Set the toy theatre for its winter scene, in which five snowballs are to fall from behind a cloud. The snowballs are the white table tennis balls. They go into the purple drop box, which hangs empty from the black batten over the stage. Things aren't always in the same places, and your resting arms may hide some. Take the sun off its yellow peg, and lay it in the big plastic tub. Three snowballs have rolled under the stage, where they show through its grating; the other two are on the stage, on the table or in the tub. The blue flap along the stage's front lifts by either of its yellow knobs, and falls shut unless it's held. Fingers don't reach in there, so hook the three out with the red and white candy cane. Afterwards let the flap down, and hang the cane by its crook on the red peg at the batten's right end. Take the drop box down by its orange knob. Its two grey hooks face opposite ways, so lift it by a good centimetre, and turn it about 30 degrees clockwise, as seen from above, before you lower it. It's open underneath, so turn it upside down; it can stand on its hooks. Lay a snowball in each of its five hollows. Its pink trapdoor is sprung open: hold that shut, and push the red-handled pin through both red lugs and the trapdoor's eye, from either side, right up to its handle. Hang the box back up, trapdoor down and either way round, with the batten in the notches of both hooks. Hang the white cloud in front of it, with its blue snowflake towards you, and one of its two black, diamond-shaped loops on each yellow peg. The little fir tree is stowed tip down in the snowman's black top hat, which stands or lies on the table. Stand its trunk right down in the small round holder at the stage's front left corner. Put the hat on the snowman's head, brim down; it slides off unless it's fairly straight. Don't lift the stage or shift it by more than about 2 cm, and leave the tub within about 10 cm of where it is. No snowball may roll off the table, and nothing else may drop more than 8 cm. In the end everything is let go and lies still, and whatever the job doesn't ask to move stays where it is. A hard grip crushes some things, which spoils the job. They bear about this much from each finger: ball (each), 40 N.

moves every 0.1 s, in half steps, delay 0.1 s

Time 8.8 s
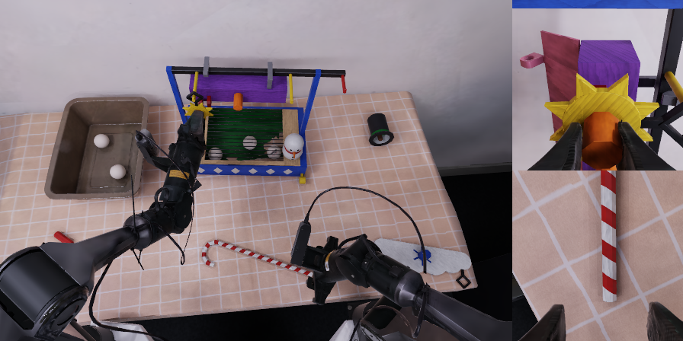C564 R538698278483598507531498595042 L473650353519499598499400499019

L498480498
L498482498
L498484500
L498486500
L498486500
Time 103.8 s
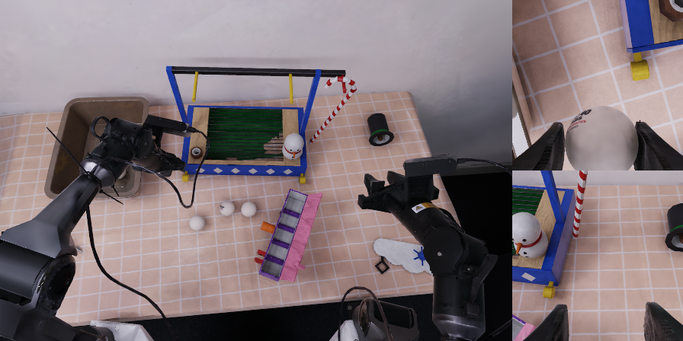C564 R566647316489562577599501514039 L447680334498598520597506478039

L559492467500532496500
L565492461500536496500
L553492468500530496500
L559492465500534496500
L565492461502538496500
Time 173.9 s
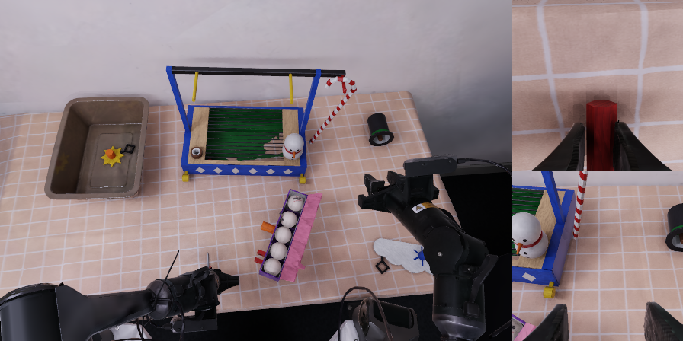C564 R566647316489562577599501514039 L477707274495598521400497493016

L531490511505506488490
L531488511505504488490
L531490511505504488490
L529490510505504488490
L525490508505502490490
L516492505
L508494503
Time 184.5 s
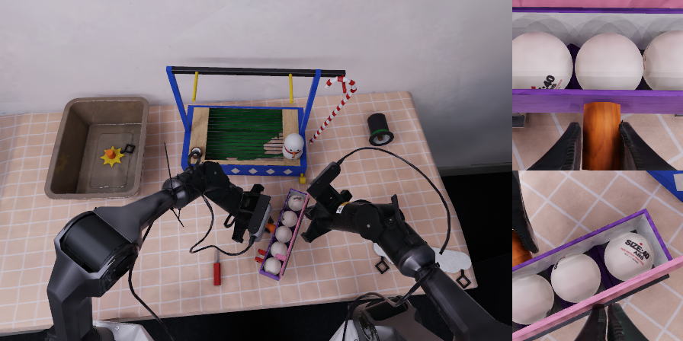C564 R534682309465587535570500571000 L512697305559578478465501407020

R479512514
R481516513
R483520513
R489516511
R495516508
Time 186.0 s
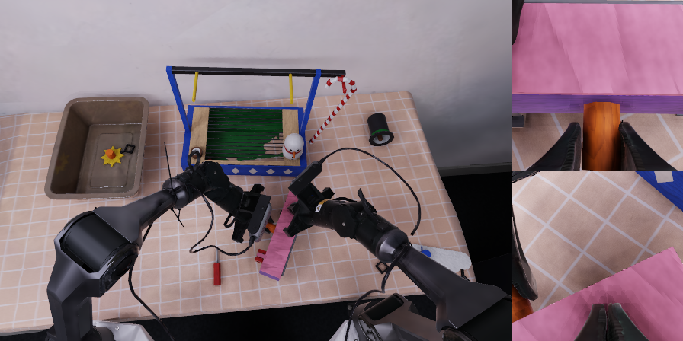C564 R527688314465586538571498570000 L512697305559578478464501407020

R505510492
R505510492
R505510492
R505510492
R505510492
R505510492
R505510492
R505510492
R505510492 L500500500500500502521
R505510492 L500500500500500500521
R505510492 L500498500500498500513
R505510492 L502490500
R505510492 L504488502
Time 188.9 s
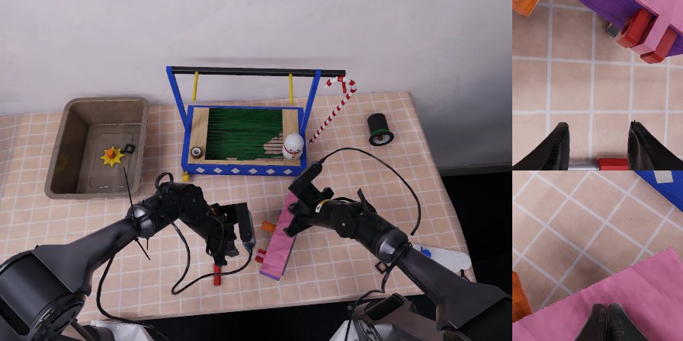C564 R527688314465586538571498570000 L490691290535592483518475405033

R505510492 L480510474494460528500
R505510492 L484510479494460526500
R505510492 L485510481496458524500
R505510492 L487510481500458524500
R505510492 L489510481502456522500
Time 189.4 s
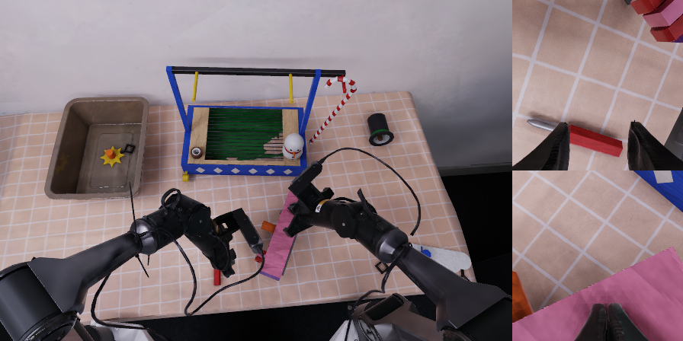C564 R527688314465586538571498570000 L486693284522597486548477416033

R505510492 L489510483504456522500
R505510492 L489510483507456519500
R505510492 L489508483509456519500
R505510492 L491508483511456517500
R505510492 L491508485513454515500
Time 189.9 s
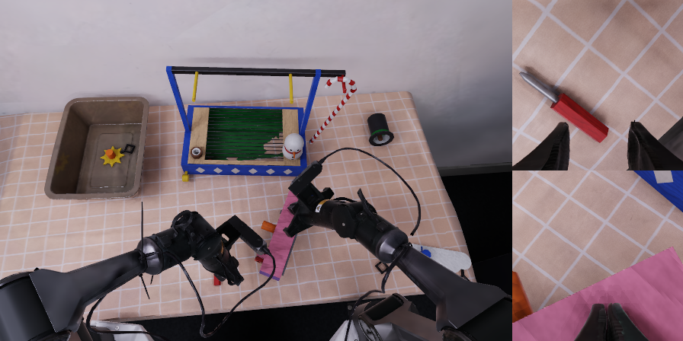C564 R527688314465586538571498570000 L484694279510599494574489434033

R505510492 L491508485515454511500
R505510492 L491508485517456509500
R505510492 L491508483517456507500
R505510492 L491508483520456506500
R505510492 L493508483520456502500
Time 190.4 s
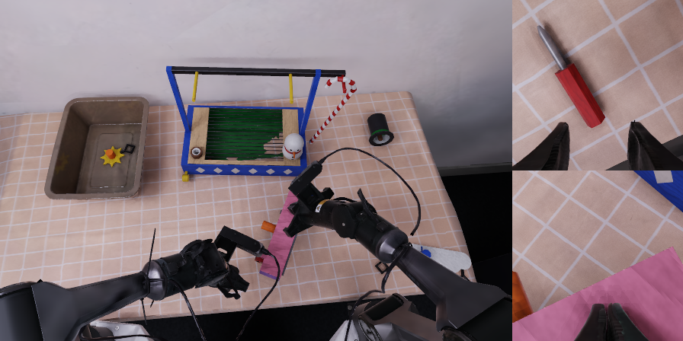C564 R527688314465586538571498570000 L482695274501600506592502460033

R505510492 L493508483522456500500
R505510492 L493506485520458496500
R505510492 L495506488518464495500
R505510492 L497506490516470495500
R505510492 L497504490517474493500
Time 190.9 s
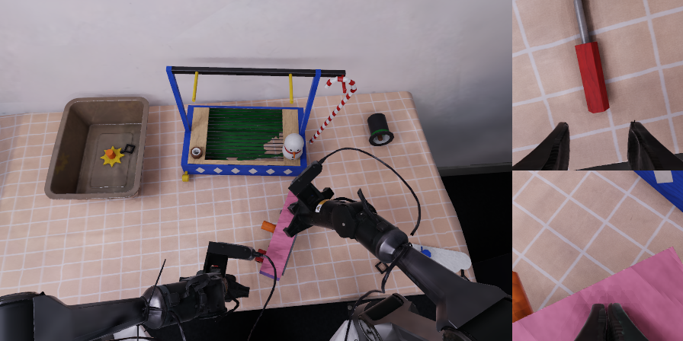C564 R527688314465586538571498570000 L481697270497598518599506489033

R505510492 L497504490517476491500
R505510492 L497504490517476491500
R505510492 L498504494513482493500
R505510492 L500502498508490497500
R505510492
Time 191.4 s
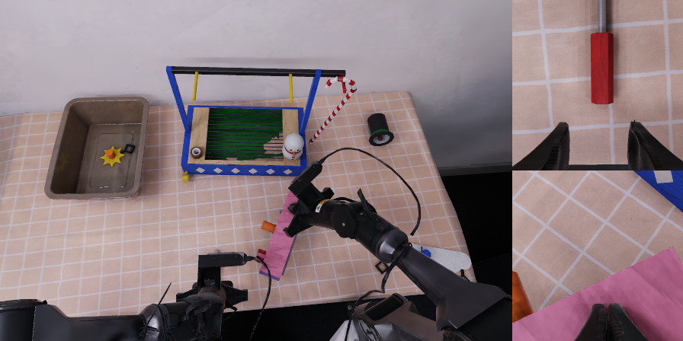C564 R527688314465586538571498570000 L480698267497596527600502506033

R505510492
R505510492
R505510492
R505510492
R505510492
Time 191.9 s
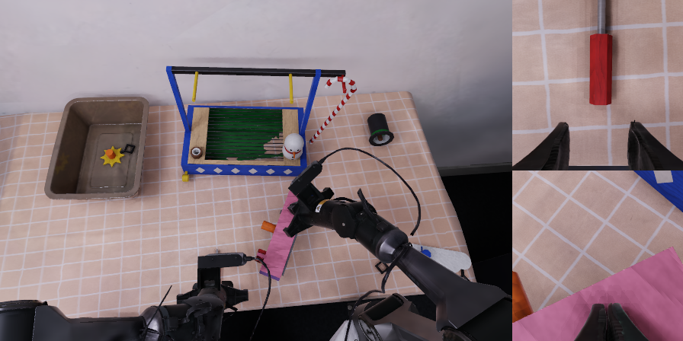C564 R527688314465586538571498570000 L480698267497596529600501507033

R505510492
R505510492
R505510492
R505510492
R505510492
R505510492
R505510492 L499520510
R505510492 L499536516
R505510492 L498540520
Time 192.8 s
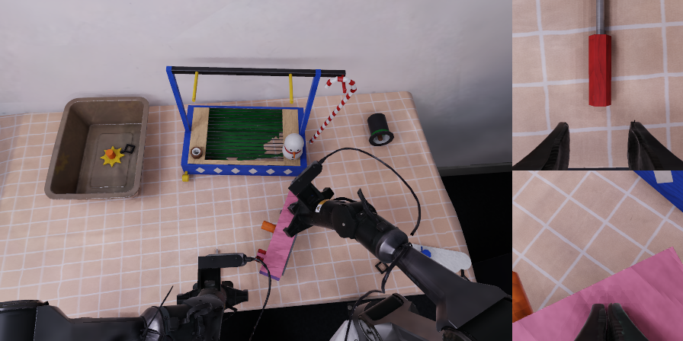C564 R527688314465586538571498570000 L480699267498596529600501505033

R505510492 L498538520
R505510492 L499532516
R505510492 L499528514
R505510492 L497522512
R505510492 L497520512
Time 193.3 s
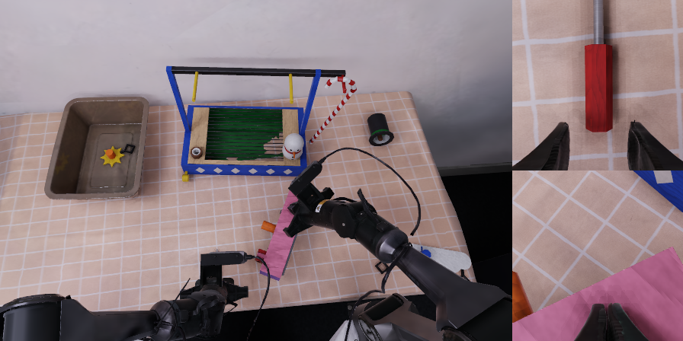C564 R527688314465585538571498570000 L480706270498596529600501505033

R503510492 L497518510
R503510492 L497520510
R505510492 L497518510
R505510492 L497514508
R505510492 L496508506
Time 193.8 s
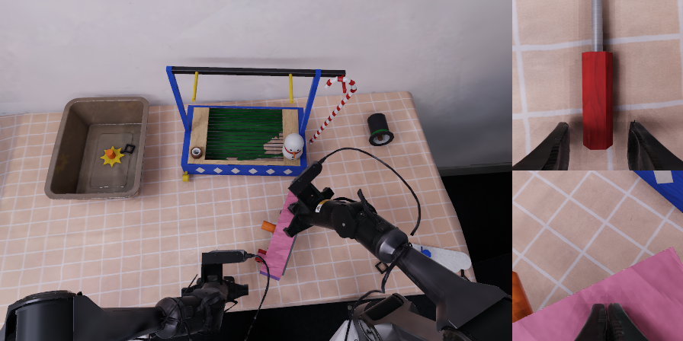C564 R527688314465585538571498570000 L480709271498596529600500505033

R505510492 L496504504
R505510492 L496504504
R503510492 L496502504498498502468
R503510492 L496502504498498502468
R503510492 L498502504500500500483
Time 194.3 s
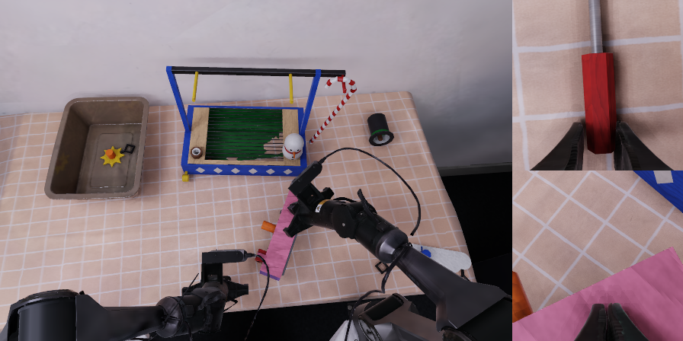C564 R527688314465585538571498570000 L480710272498596529600500505017

R505510492 L500502502500500500485
R505510492 L500502500498500500485
R505510492 L498502500500500502485
R505510492
R505510492
R505510492
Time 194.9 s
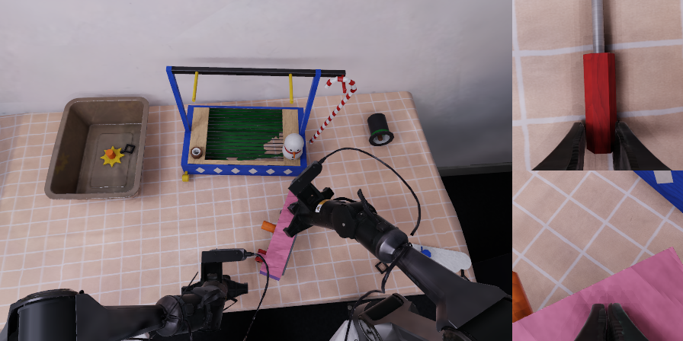C564 R527688314465585538571498570000 L480710272498596529600500505016

R505510492
R503510492
R503510492
R503510492
R505510492
R505510492
R505510492
R505510492
R505510492
R505510492
R505510492 L498466498
R503510492 L498432496
R503510492 L504420496500514500490
R505510492 L516420497500528496490
R505510492 L524458498502540496490
R505510492 L526490500502544494490
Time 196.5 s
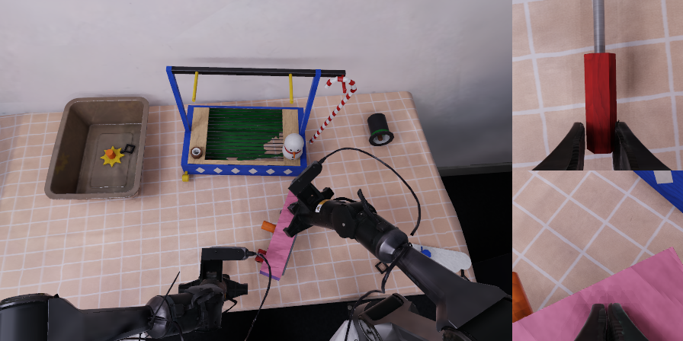C564 R527688314465585538571498570000 L480702271497596528600503500016

R505510492 L524512500502532494490
R505510492 L520522502503522492490
R503510492 L512524503502514494490
R503510492 L508520503502510496490
R505510492 L508514501502506496490
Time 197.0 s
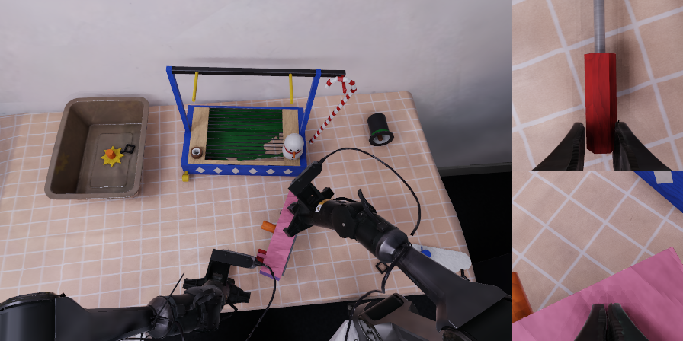C564 R527688314465585538571498570000 L483705271503596528598503479016

R505510492 L506506500502504494490
R505510492 L506504502500502494490
R505510492 L506506502
R505510492 L506508502
R503510492 L504510502
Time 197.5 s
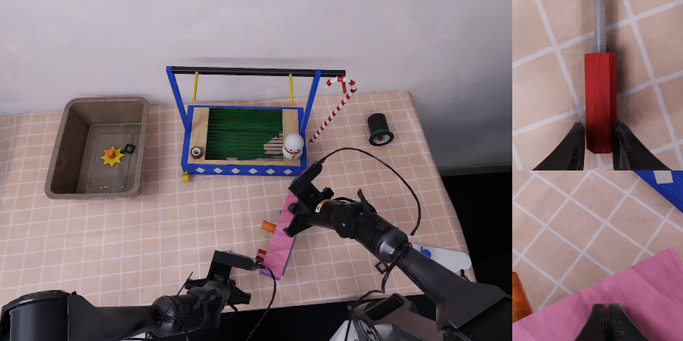C564 R527688314465585538571498570000 L483708271504596527597502477016

R503510492 L504504502
R505510492
R505508492 L502498500502502496519
R505510492 L502498500500502498519
R503510492 L502498500500502498514
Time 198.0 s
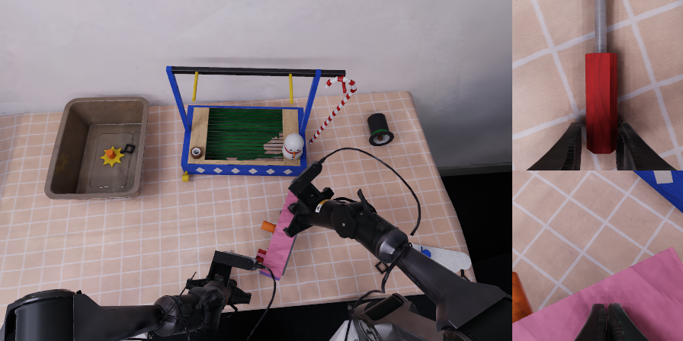C564 R527688314465585538571498570000 L483710271505596528597502478026

R505510492 L502494500
R505510492 L502494500
R505510492 L502494500
R503510492 L502494500
R503510492 L502494500
R505510492 L502496500
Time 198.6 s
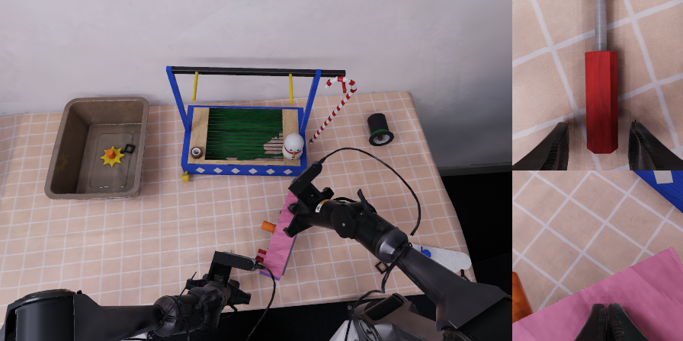C564 R527688314465585538571498570000 L483710271505596528597501477034

R505510492
R505510492
R505510492
R505510492
R505510492
R503510492
R503510492
R503510492
R505510492
R505510492
R505510492
R505510492 L498482494
R505510492 L495462488
R505510492 L491440481
R505510492 L492426475
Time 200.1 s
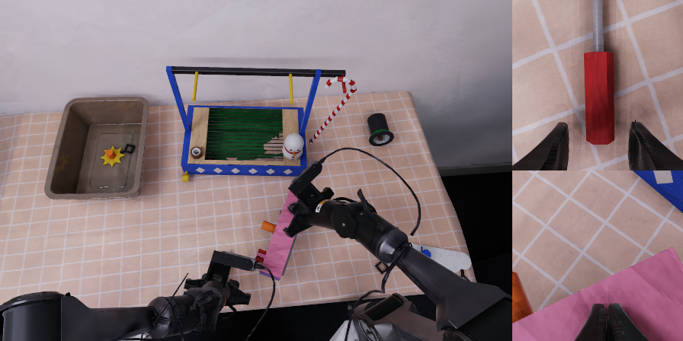C564 R527688314465585538571498570000 L483706271507596528597500477034

R505510492 L497446482
R503510492 L499470490
R503510492 L500490496
R503510492 L502494496
R505510492 L504494496
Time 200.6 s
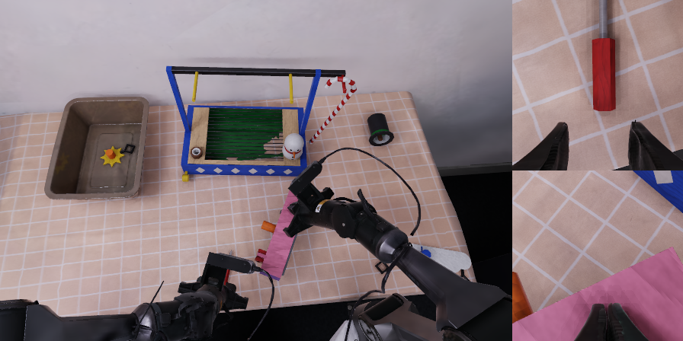C564 R527688314465585538571498570000 L482699268506596528597501477034

R505510492 L504494496
R505510492 L504496498
R505510492
R505510492
R505510492
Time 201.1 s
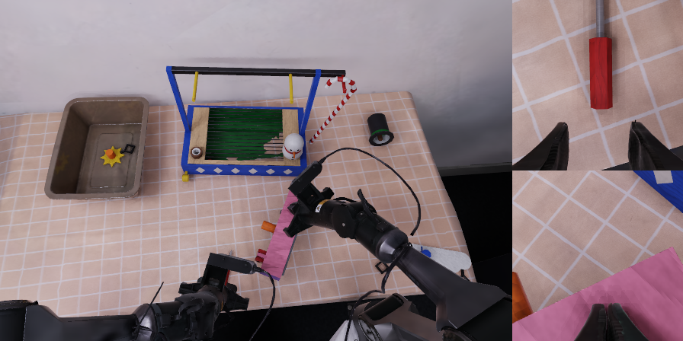C564 R527688314465585538571498570000 L482698268506596528597501477034

R505510492
R505510492
R503510492
R503510490 L503520510
R503510492 L505536518500498500500
R505510492 L504542522
R505510492 L504542522
R505510492 L501540518502498500500
R505510492 L497538514
R505510492 L495534512
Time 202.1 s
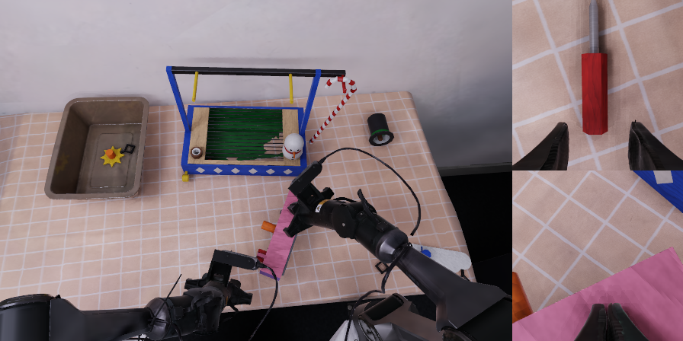C564 R527688314465585538571498570000 L484704271506596528598500478034

R505510492 L495530510
R505510492 L493528507
R503510492 L493530507
R503510492 L493530507
R505510492 L494524506
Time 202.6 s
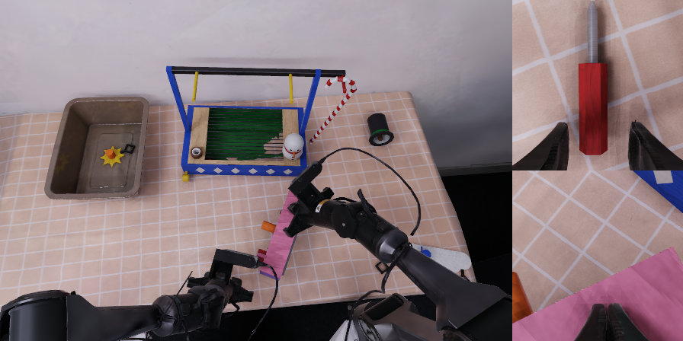C564 R527688314465585538571498570000 L485708273506596529598500478034

R505510492 L492518503
R505510492 L490514501
R503510492 L490512501
R505510492 L490512501498500502466
R505510492 L490512501498500502466
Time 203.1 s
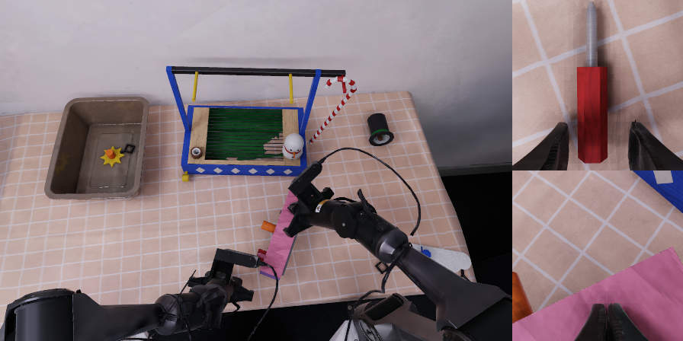C564 R527688314465585538571498570000 L485709273506595529598500478026

R505510492 L492510501498500502482
R503510492 L494510500498500502485
R503510492 L494510500500500502485
R505510492 L494510500500500502485
R505510492 L494508500
R505510492 L492508499
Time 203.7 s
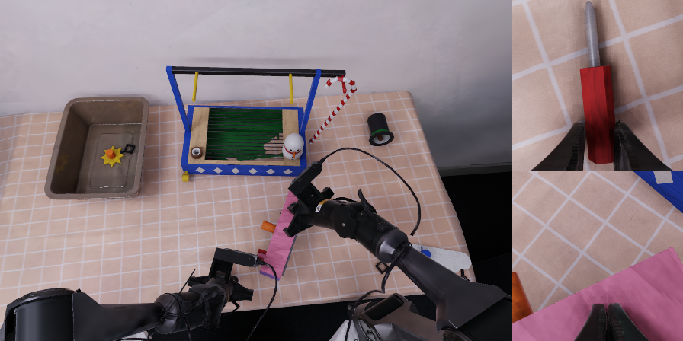C564 R527688314465585538571498570000 L485709273507595529598500479017

R505510492 L492510499
R505510492 L494508498
R503510492 L494508500
R503510492 L494508500
R505510492 L492508499
R505510492 L492508499
R505510492 L492508499
R505510492 L492508497
R505510492 L494508498
R503510492 L494508500
R503510492 L492508499
R503510492 L492478495
R505510492 L491448493
R505510492 L501414482498506502490
R505510492 L514388471500510500490
R505510492 L536384451500520498490
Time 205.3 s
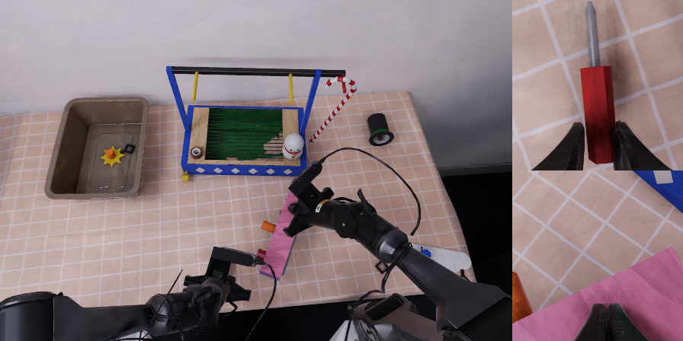C564 R527688314465585538571498570000 L484702272505596528597501477016

R505510492 L548392432500530498490
R505510492 L552412428500534500490
R503510492 L552426430500534500490
R503510492 L539466461500522498490
R503510492 L525498488498512498490
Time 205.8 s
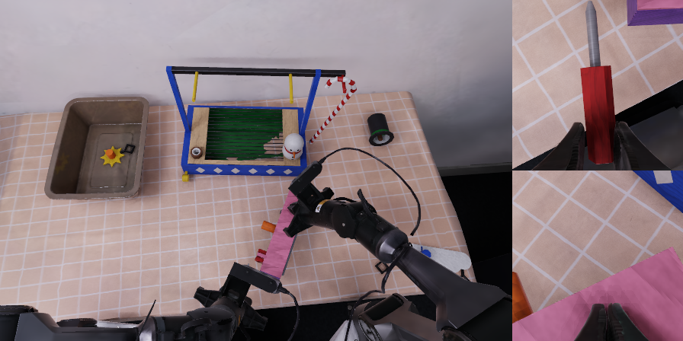C564 R527688314465585538571498570000 L493686261511596527591501458016

R505510492 L516518503
R505510492 L515520507
R505510492 L510512505
R505510492 L508508505
R505510492 L507506507
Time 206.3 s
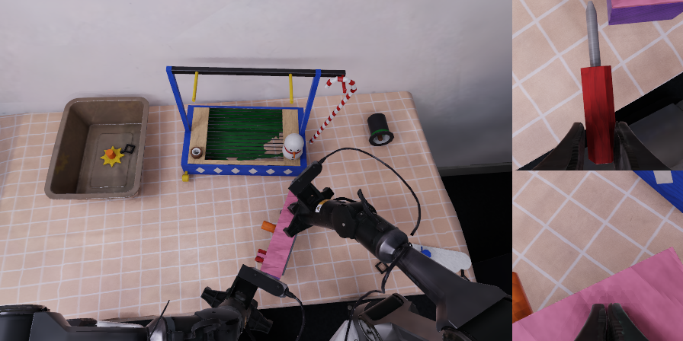C564 R527688314465585538571498570000 L496689261512596526590501456016

R505510492 L507508507
R503510492 L507510509
R503510492 L507510509
R505510492 L507508509
R505510492 L508502505
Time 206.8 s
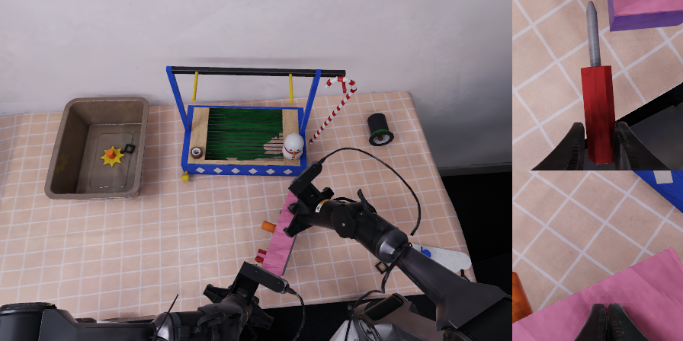C564 R527688314465585538571498570000 L496691263512596526590501456016

R505510492 L506498502
R505510492 L504496500
R505510492 L504494500
R503510492 L504494500
R503510492 L504494500
R503510492 L504496500
R505510492 L504496500
R505510492 L504496500
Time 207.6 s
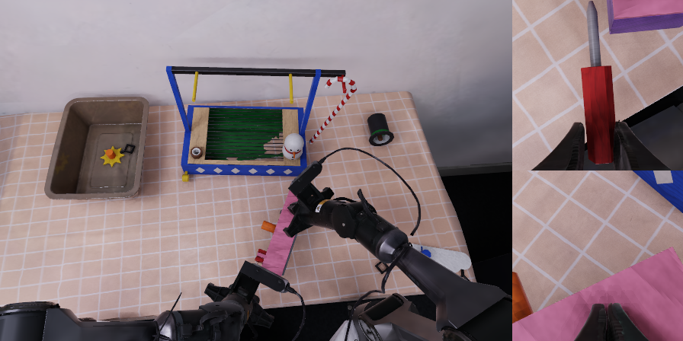C564 R527688314465585538571498570000 L497692263512596526589501455016

R505510492 L502496500
R505510492 L502496500
R505510492 L502496500
R505510492 L502496500
R503510492 L502496500
R503510490
R505510492
R505510492
R505510492 L502496500500496500490
R503510492 L502496500500494500490
R505510492
R505510492
R505510492 L498502506
R503510492 L501502512
R503510492 L503502514
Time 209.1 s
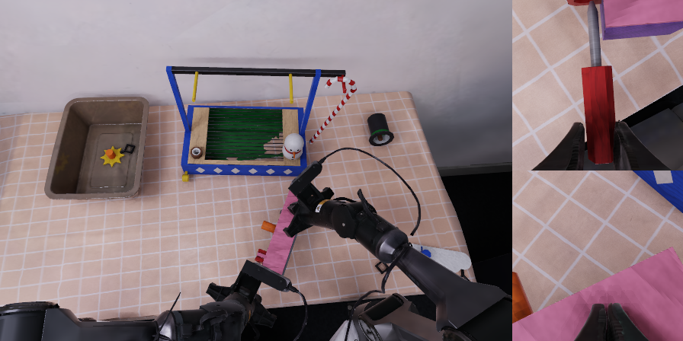C564 R527688314465585538571498570000 L498691263514596526590499456016

R505510492 L503504516
R505510490 L503506518
R505510490 L503506516
R503508488 L503506514
R503508490 L503504512
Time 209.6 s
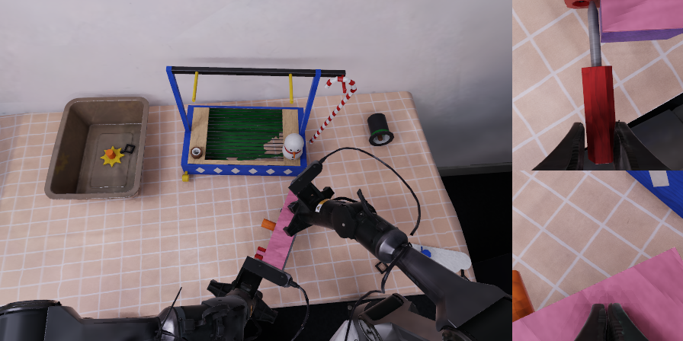C564 R527688315465585539571497570000 L498691265512596526590500457016

R503506490 L503504510
R503506492 L503504510
R501506492 L503504510
R501506492 L501502508
R501506492 L502500506
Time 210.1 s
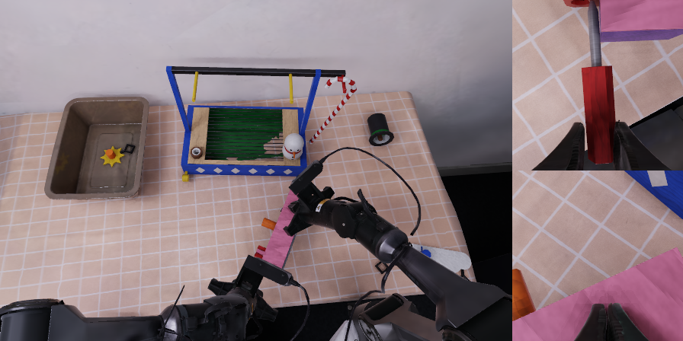C564 R527688315465585540572497570000 L498691265511596525590501457016

R501506492 L502500504
R501506492 L502500504
R501506492 L504500502
R501506492 L504500502
R501506492
R501506492
R501504492
R501504492
R501504492 L498498494
R501504492 L497498488
R501504492 L495498484
R501504492 L492498479
R501504492 L490498475
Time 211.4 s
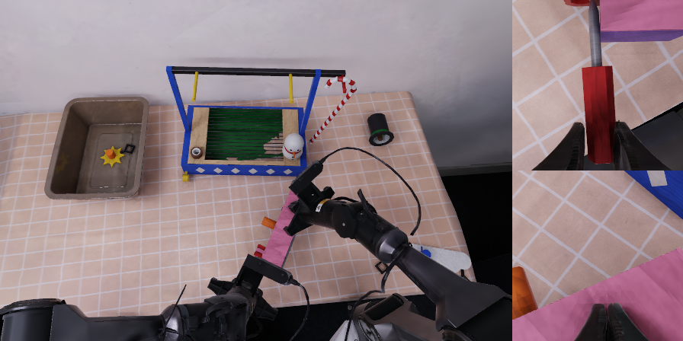C564 R527688315465585540572497570000 L498692266510596526591502458016

R501504492 L488498473
R501504492 L488498475
R501504492 L488500477
R501504492 L488500477
R501504492 L488500477
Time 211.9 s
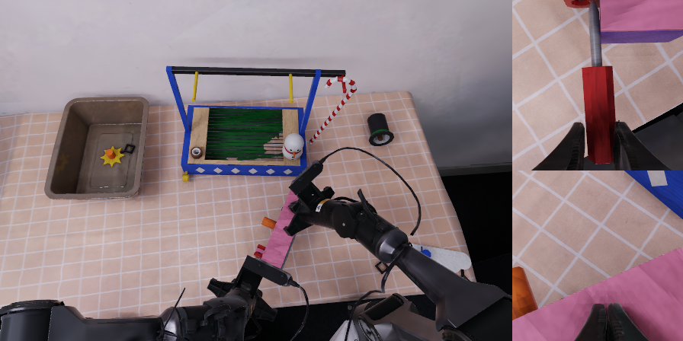C564 R527688315465585539572497570000 L498692266511595528591502458016

R501504492 L488500477
R501504492 L488500477
R501504492 L490502479
R501504492 L491504485
R501504492 L493504489
R501504492 L493504493
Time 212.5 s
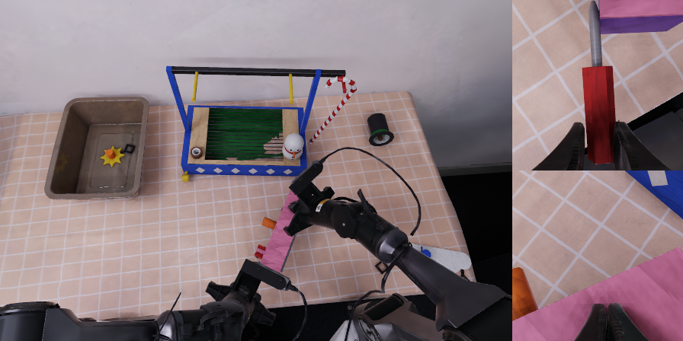C564 R527688315465585539572497570000 L498691264512595528590501457016

R500504494 L494502498
R500504494 L496502500
R501504492 L496500502
R501504492
R501504492
R500504494 L497500508500502502490
R500504494 L495502512
R501504492 L493502517498504502490
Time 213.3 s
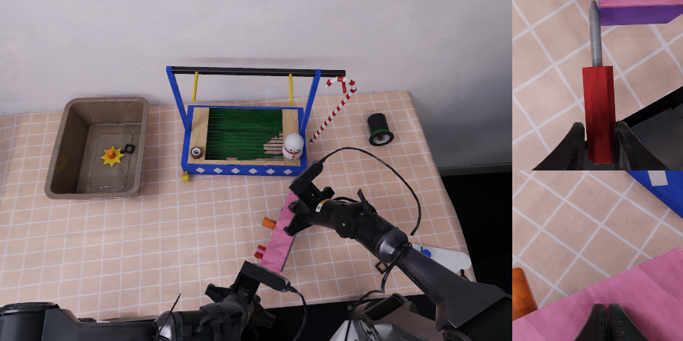C564 R527688315465585539572497570000 L497692263512596526590501457016

R501504492 L495500516
R501504492 L495500512
R500504494 L497500508
R500504494 L500500506
R501504492 L500500504
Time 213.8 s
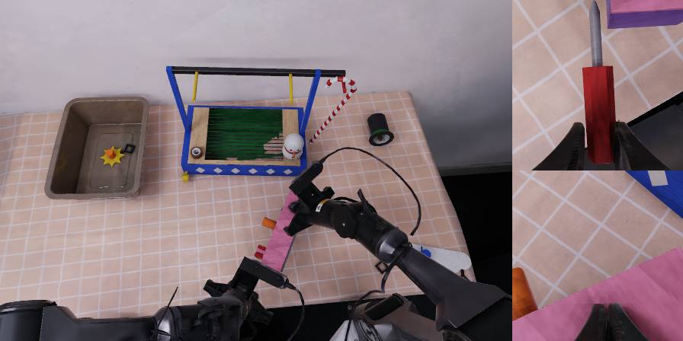C564 R527688315465585539572497570000 L496692265511596525589501455016

R501504492 L500500504
R501504492 L500500504
R500504494
R500504494
R501504492
R501504492
R501504492
R500504494
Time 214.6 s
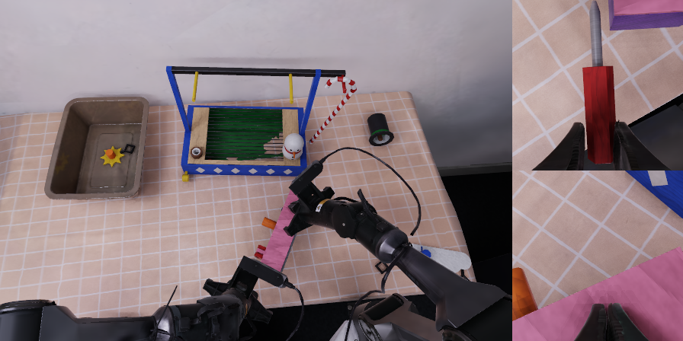C564 R527688315465585539572497570000 L496692265511596525590501455016

R500504494
R501504492 L500498504
R501504492 L499496508
R501504492 L500496506
R500504494 L502496502
R500504494 L506498506
R501504492 L507498511
R501504492 L509498513
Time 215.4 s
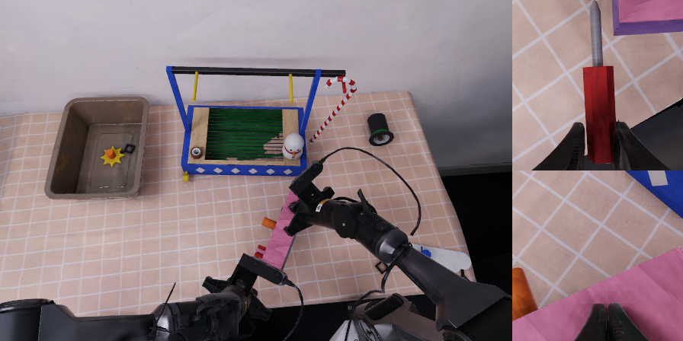C564 R527688315465585539572497570000 L495691266511596525589501455016

R501504492 L513498515
R500504494 L517498515
R500504494 L515498513
R501504492 L513498511
R501504492 L511498509
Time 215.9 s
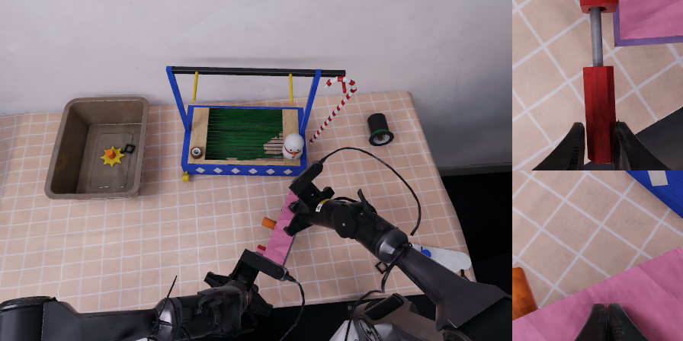C564 R527688315465585539572497570000 L496691268511596524589501454016

R500504494 L509498507
R500504494 L509498507
R501504492 L509498507
R500504494 L508498505
R501504492 L506496502
